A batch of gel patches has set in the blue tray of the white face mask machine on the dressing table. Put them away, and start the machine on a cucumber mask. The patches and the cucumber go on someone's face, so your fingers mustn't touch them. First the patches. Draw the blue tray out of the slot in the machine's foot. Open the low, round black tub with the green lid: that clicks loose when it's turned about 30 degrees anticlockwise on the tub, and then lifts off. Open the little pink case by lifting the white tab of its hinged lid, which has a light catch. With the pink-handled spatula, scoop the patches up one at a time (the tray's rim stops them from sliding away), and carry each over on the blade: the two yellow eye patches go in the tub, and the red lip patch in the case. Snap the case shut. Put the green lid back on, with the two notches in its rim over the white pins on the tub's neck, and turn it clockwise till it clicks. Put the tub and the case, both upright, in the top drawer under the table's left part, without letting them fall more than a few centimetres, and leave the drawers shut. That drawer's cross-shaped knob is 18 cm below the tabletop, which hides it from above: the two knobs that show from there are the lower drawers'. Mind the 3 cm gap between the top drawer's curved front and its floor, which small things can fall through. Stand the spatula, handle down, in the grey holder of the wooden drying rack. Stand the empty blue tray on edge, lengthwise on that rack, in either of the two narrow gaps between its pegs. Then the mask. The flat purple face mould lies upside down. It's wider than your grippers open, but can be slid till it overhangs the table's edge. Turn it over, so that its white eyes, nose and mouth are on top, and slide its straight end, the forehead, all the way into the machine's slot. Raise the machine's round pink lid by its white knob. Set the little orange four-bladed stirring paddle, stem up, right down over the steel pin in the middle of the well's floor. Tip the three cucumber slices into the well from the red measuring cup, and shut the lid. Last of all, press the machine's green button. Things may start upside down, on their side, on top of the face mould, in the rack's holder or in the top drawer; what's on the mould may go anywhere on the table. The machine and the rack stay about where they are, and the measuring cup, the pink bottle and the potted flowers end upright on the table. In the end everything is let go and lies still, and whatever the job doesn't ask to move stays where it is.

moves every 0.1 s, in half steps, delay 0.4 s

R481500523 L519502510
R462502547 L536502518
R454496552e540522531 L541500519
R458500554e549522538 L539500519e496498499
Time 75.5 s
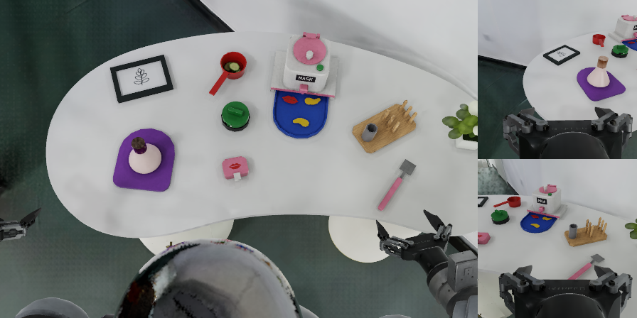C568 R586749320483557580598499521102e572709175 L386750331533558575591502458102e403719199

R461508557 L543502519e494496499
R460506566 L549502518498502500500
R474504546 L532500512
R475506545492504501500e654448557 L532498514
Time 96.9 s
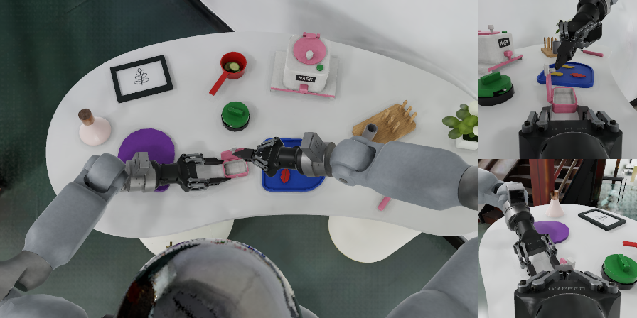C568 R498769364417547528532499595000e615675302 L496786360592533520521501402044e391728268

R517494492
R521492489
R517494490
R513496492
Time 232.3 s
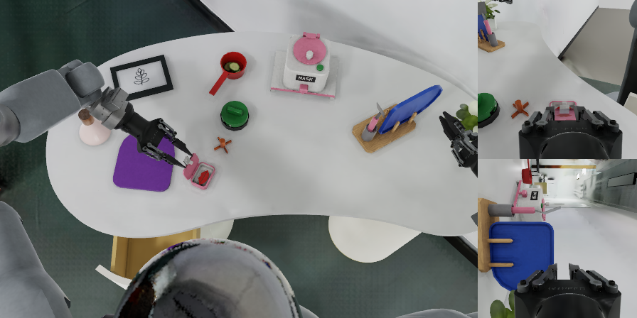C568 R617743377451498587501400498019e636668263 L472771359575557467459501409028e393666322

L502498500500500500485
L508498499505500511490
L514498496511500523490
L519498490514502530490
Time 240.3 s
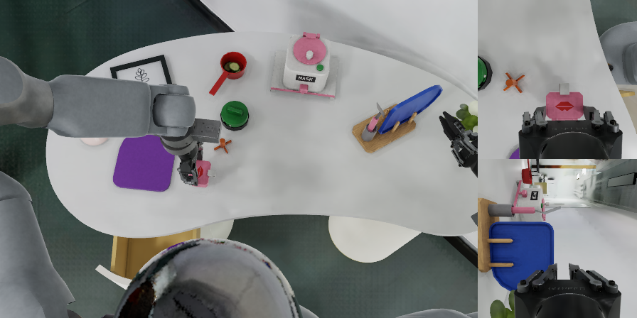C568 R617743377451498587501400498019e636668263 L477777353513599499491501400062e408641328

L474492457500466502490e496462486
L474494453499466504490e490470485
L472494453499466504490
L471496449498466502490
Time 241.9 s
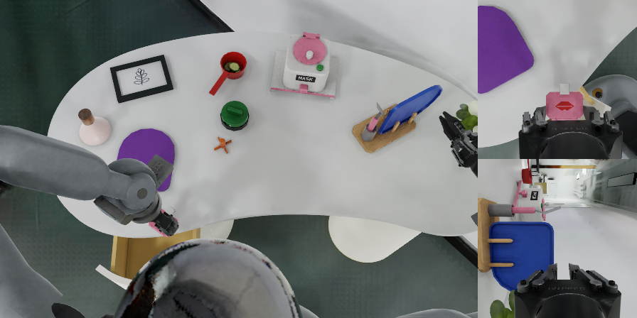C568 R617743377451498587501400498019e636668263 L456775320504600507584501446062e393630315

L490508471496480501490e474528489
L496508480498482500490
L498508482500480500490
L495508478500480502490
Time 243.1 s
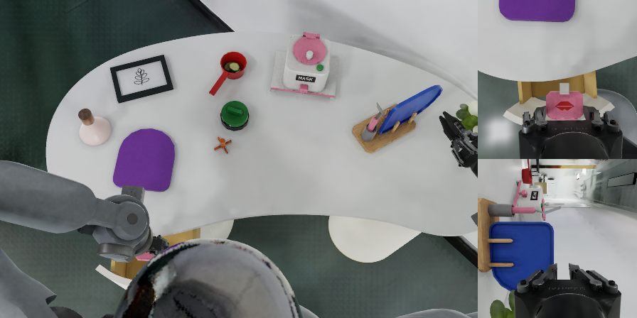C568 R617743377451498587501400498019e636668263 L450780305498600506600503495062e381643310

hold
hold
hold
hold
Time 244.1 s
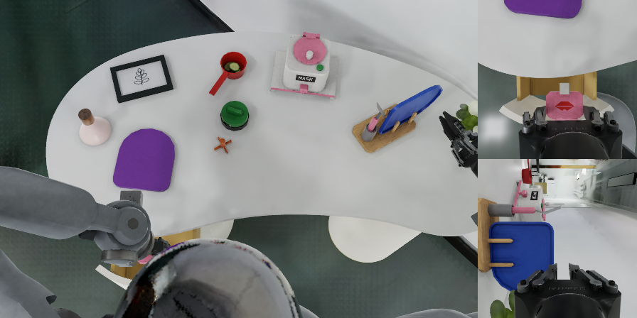C568 R617743377451498587501400498019e636668263 L450783304498600507600502501062e380649310

L501568506
L501572508504500499490
L500546512e508538503
L499546510e508538501
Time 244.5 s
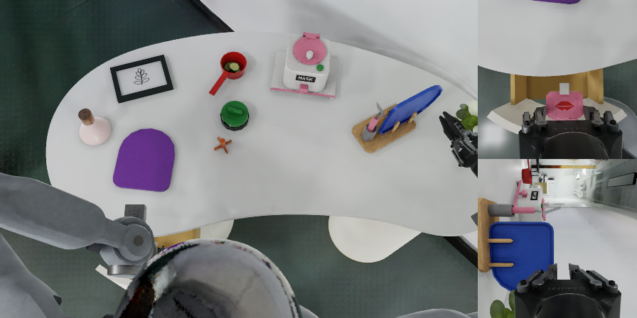C568 R617743377451498587501400498019e636668263 L450796304498599511600502501062e383659314

L506560515
L502558514
L502556518
L504566518
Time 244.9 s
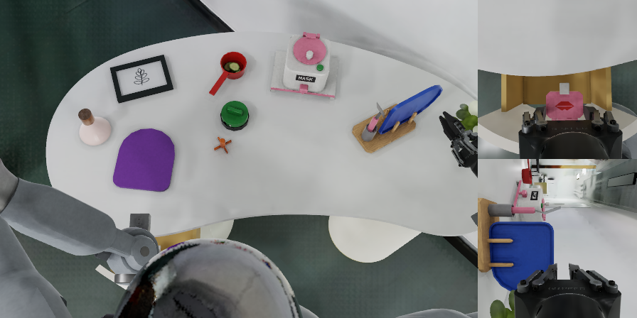C568 R617743377451498587501400498019e636668263 L451807305498599514600502501062e388669317

L502558514e512546497
L500554516e509544493
L502554516
L502542516
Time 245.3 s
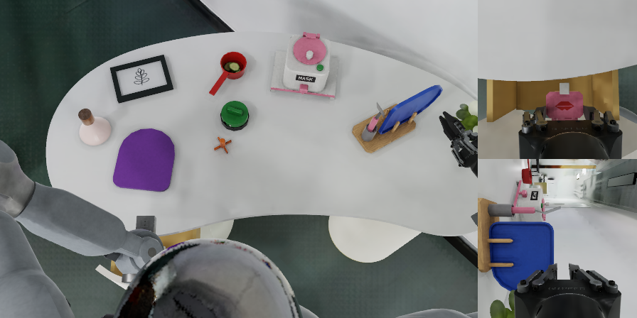C568 R617743377451498587501400498019e636668263 L452819307498599514600501501062e391677318

L504534514
L505532511
L503530512
L503522510
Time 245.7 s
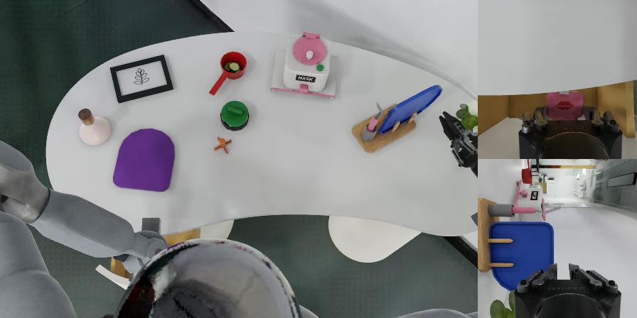C568 R617743377451498587501400498019e636668263 L452830309498599514600502501062e394685318

L503518508
L502516504e499516494
L502514504e499514492
L501510504
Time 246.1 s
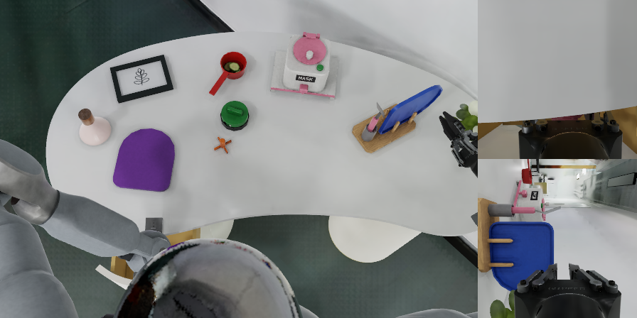C568 R617743377451498587501400498019e636668263 L453836311498599514600502501062e397689318

L499510504
L500512502
L502512502
L502508502
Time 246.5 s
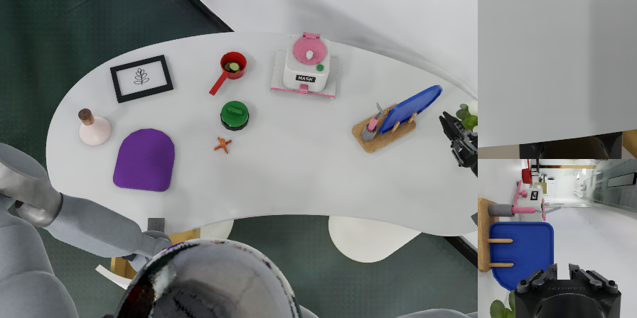C568 R617743377451498587501400498019e636668263 L453838311498599514600502501062e397691317

L502504502
L504500501
L504500503
L504500503
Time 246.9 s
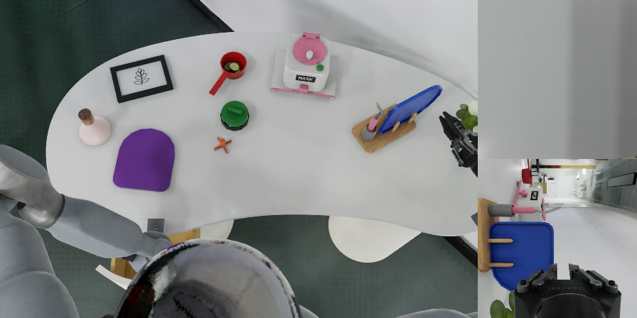C568 R617743377451498587501400498019e636668263 L453840312498599514600502501062e398693317

L504500501
L504500501
L504500501
L504500501
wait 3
L500500502500500500514
L500500502500498500512
L497462494500498500511
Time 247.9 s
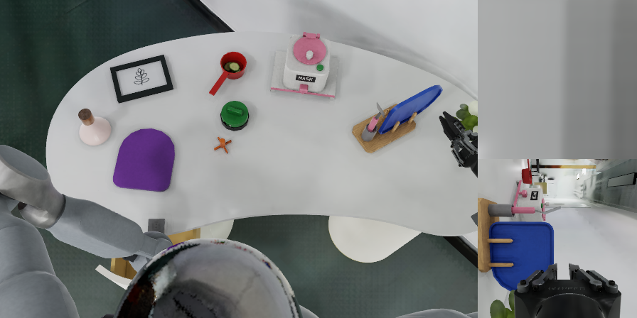C568 R617743377451498587501400498019e636668263 L453841312498599514600502501062e398693317

L492424485
L491398477
L494390469e434440472
L496384470e431442462
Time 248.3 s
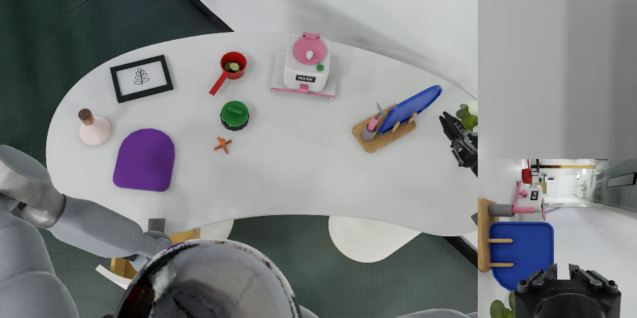C568 R617743377451498587501400498019e636668263 L453840312498599514600502501071e397692317

L500384470
L503382479
L501382480
L502390486e445454445
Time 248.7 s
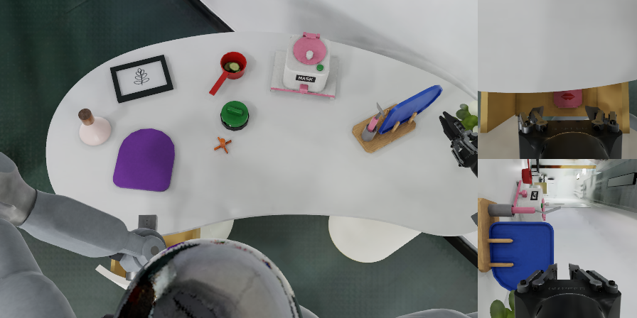C568 R617743377451498587501400498019e636668263 L450820308497599514600503502073e388680314

L505398489e448466442
L508430501500514498500
L513458508500528498500
L511472523500534500500
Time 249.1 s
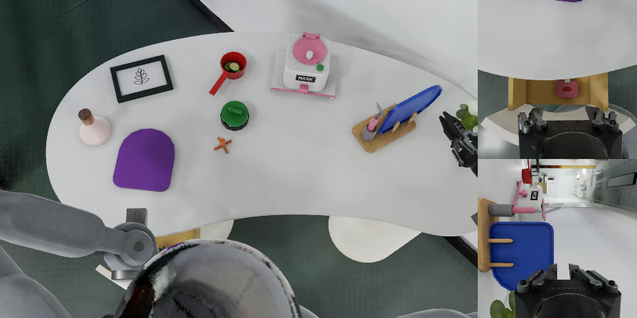C568 R617743377451498587501400498019e636668263 L450797305497599514600503502073e377668307

L514472532502538500500
L520470548502538498500e500482500
L523470556500536500500e505484505
L527472567502532500500
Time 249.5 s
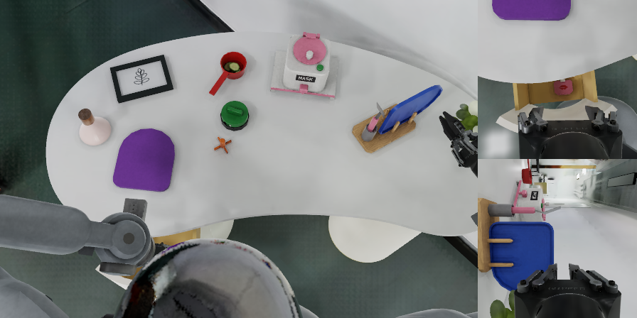C568 R617743377451498587501400498019e636668263 L451784306500599513599502488073e371662301

L531474569502532500500
L519482554502522500500
L519484556504520499500
L523484558502526500500
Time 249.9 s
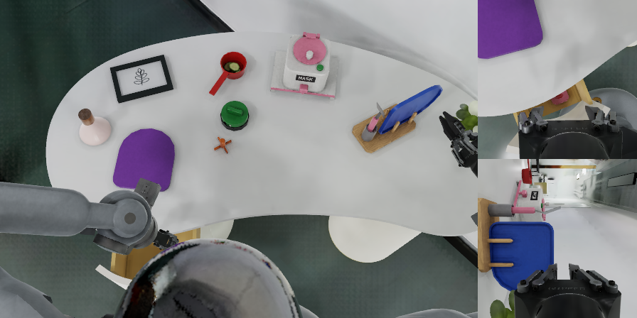C568 R617743377451498587501400498019e636668263 L456779314504599513592501462073e372658302

L526480565502524500500e539456535
L524482565502522500500e543450539
L523484568502524502500
L523484570502524502500
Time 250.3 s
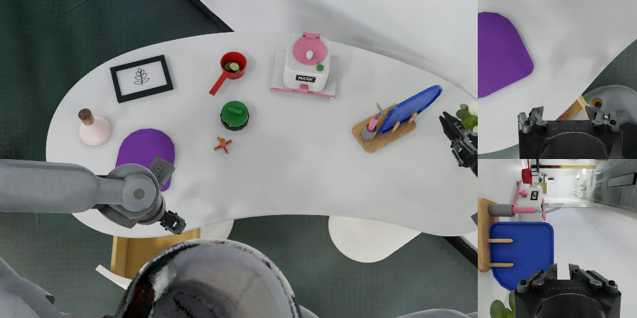C568 R617743377451498587501400498019e636668263 L461775325507599512583501445073e377654307

L525484573502524500500
L525484573502522502500e582420540
L520486576502522504500e585424536
L511490553502514502500
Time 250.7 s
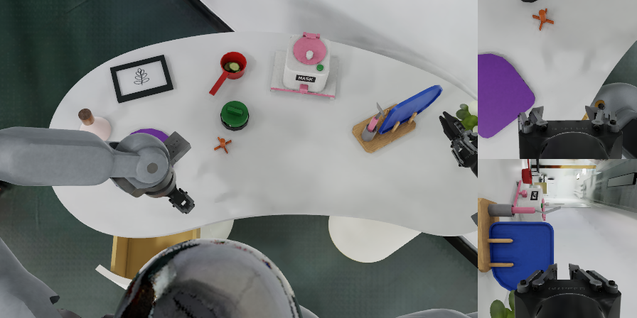C568 R617743377451498587501400498019e636668263 L467772337510599511572500430073e385646314

L509492553502512502460
L519492554500520500460e555472519
L527486573502524500466e569468521
L511490553502512502485
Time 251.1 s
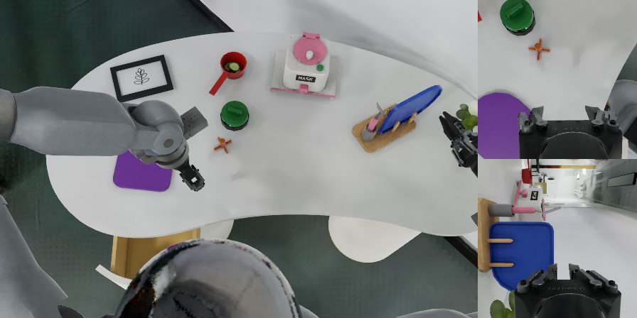C568 R617743377451498587501400498019e636668263 L474768350512599510559500419073e400634322

L513492553502512502495
L523492556500522500500e563482516
L527490571502524500500e577480517
L522490578504524501500
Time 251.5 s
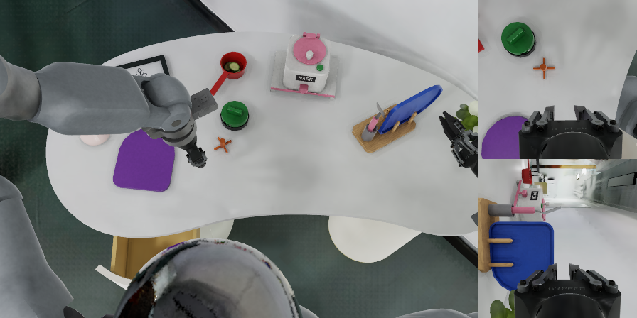C568 R617743377451498587501400498019e636668263 L479767360514599508547500412033e410630325

L524492578504524501500
L524496565502522500500
L522498566502524500500e558514515
L523498570502528500500e556524515
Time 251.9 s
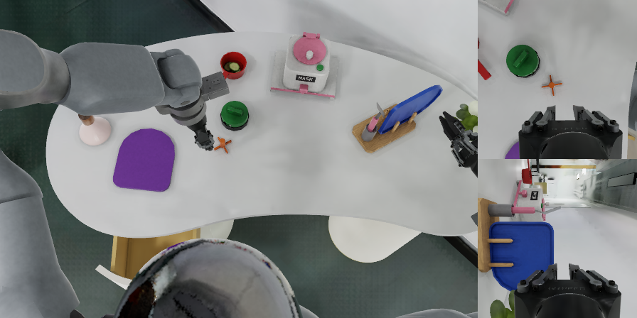C568 R617743377451498587501400498019e636668263 L484765370515599505532500405031e421628328

L517498556502520502500
L514500551502518500500
L517504542502524500500
L515504542502522500500e514542512
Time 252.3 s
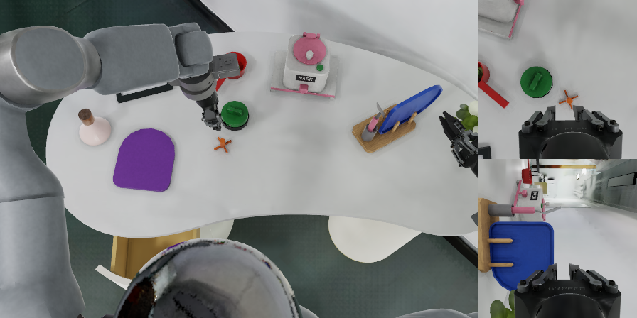C568 R617743377451498587501400498019e636668263 L490765382516599502513500401031e432630331

L505502528502510500500e493534509
L509502521502510498500
L506506517500518500500
L508508519500518500500e505534507
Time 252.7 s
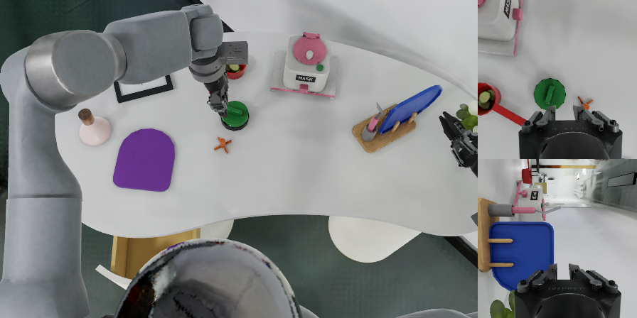C568 R617743377451498587501400498019e636668263 L494765391516599500495501400031e440636333

L503506520502512500500e495534507
L506502513500506498500
L503504510500510500500
L503508508502514500500
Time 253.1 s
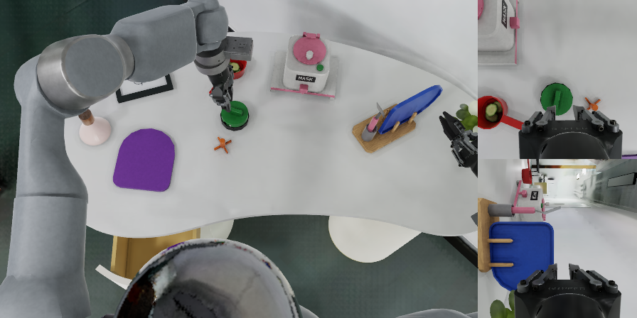C568 R617743377451498587501400498019e636668263 L496766395516599499484501401031e442641335

L503510506500516500500e495530505
L501510506500516500500e493536505
L505506505500506498500
L497502506
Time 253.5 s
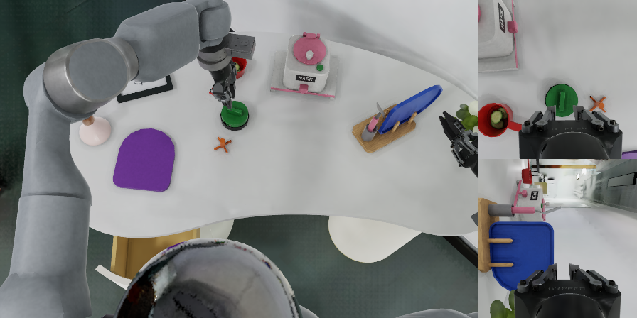C568 R617743377451498587501400498019e636668263 L497767397517599498476502403031e442646336

L497500504
hold
hold
hold
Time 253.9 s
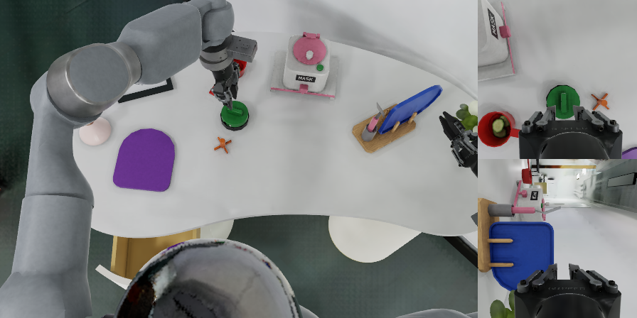C568 R617743377451498587501400498019e636668263 L498768398517599496468502405031e442650336

L502522498
L505544495
L505546493
L504534498e490538501
L503520506e486534502
L506516499
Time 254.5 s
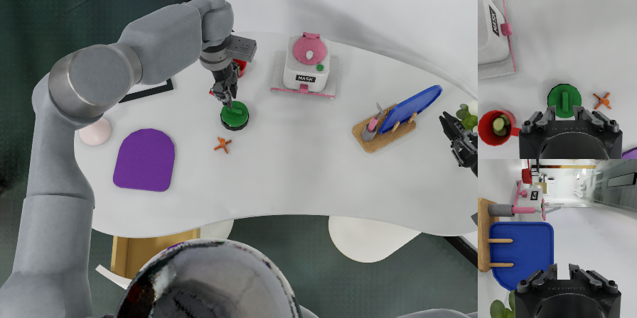C568 R617743377451498587501400498019e636668263 L498771398516599497468502405031e442652336

L500508502
L498502502
L498500502500498498469
L498500502500498498469
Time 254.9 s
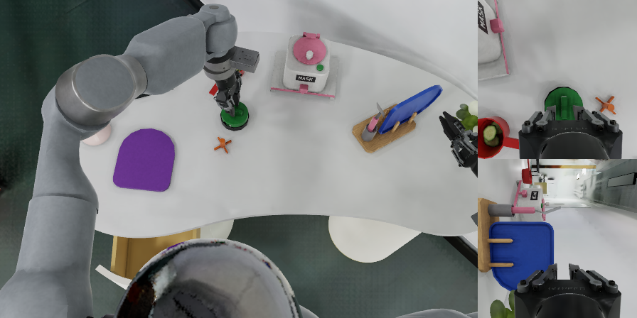C568 R617743377451498587501400498019e636668263 L499778397516599496467502406031e442659337

L498500502500498500480
L498500502500500500491
L498500502500500500491
L500500500500500500491
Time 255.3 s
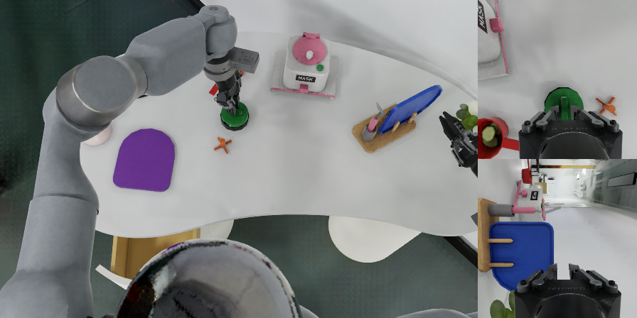C568 R617743377451498587501400498019e636668263 L499778397517599496468502405015e442660337

L500486500
L500470500
L513464527500500486491
L525466553501500474491e492538499
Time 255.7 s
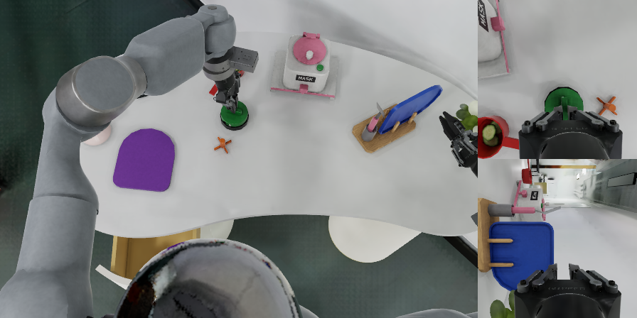C568 R617743377451498587501400498019e636668263 L499778397517599496468502405010e442660337

L512480551499498480491e496544499
L505480538497492476491
L508474533494490469491
L490476513492482467491
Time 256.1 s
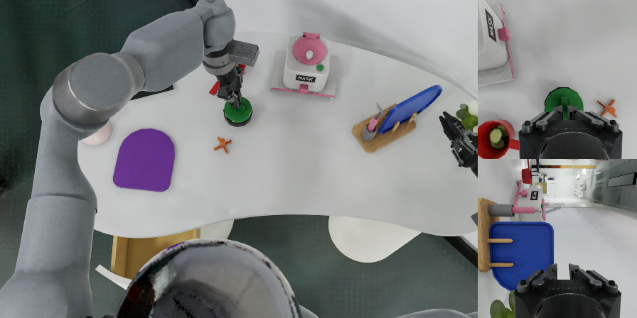C568 R617743377451498587501400498019e636668263 L502773399522597495467503406010e441660337

L473480497490474471491
L465484464487472475491
L473484447487474477491
L469488433486474484491e372504460
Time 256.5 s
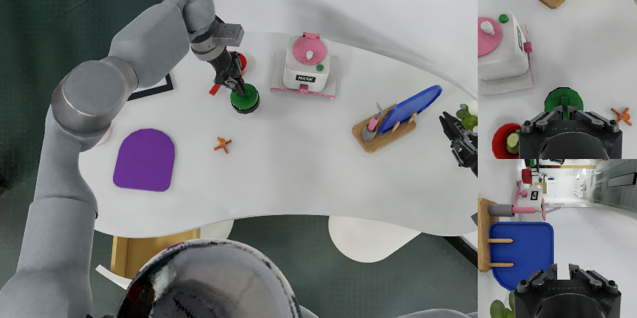C568 R617743377451498587501400498019e636668263 L504769406541591494472506404010e437666336

L469490431488472487491e381510453
L487490445493482489491
L487494441491484491491
L478492440491478493491
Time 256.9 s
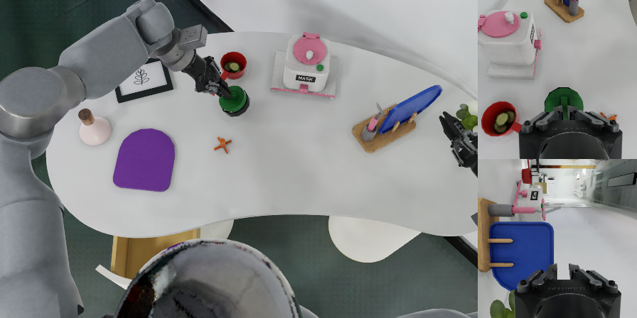C568 R617743377451498587501400498019e636668263 L496767400556583497494501400010e415666332

L469496445491480495491
L474498441492480497491
L476494439492476497491
L472498441492478497491
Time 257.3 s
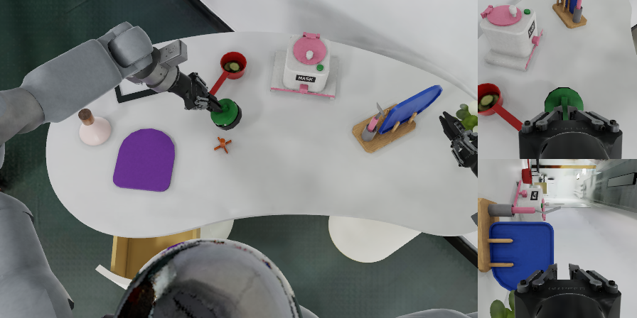C568 R617743377451498587501400498019e636668263 L490766390561579503511494401010e397667324

L476498439492478499491e447508446
L474496437490476501491
L476496440492480499491
L476498440492480501491
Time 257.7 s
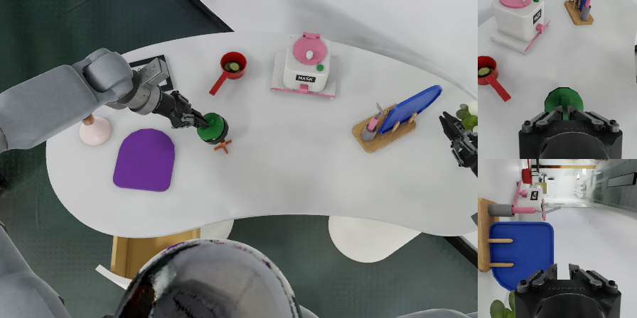C568 R617743377451498587501400498019e636668263 L482766380561579509529488405010e383667313

L472498437492474503491
L475498443492478503491
L478500438492480503491
L472498441493476505491e472480453
